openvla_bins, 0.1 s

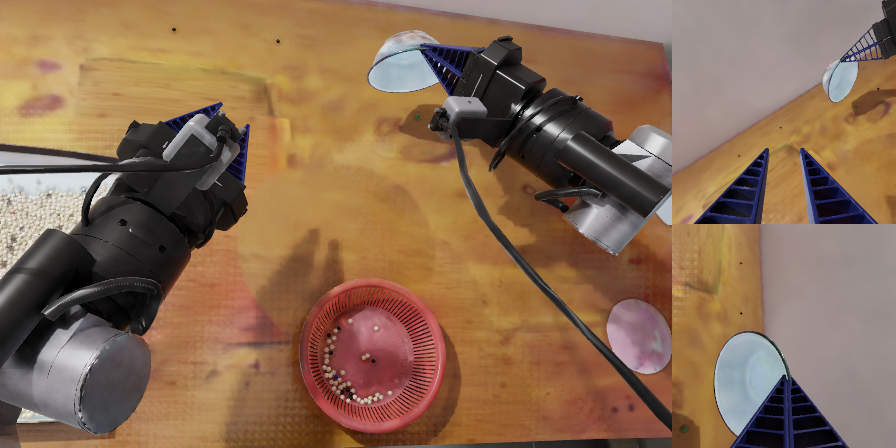R 111 -214 657, -70 -59 39, 23 -71 -66, 3. L -107 -105 541, 36 -73 58, 76 59 28, 33. Camera 699, 20 -32 -93

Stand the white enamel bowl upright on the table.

126 127 127 118 106 135 0 143 118 137 139 129 142 79
